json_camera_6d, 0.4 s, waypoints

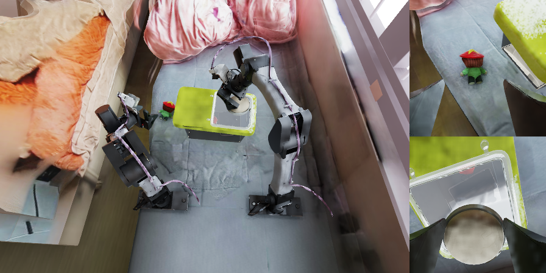R 116 -156 928, -42 24 88, 42 -81 41, 85. L -251 -112 962, 54 -64 55, 84 46 -29, 86. Camera 940, -1 -48 -88
{"right": {"position": [0.116, -0.156, 0.928], "rotation": [-0.809, -0.537, -0.238, 0.416, -0.809, 0.415], "gripper": 0.085}, "left": {"position": [-0.251, -0.112, 0.962], "rotation": [0.066, -0.618, -0.783, 0.838, 0.460, -0.292], "gripper": 0.086}}

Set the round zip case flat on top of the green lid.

{"right": {"position": [0.110, -0.147, 0.930], "rotation": [-0.803, -0.541, -0.251, 0.396, -0.798, 0.455], "gripper": 0.087}, "left": {"position": [-0.251, -0.112, 0.962], "rotation": [0.067, -0.617, -0.784, 0.838, 0.462, -0.292], "gripper": 0.087}}
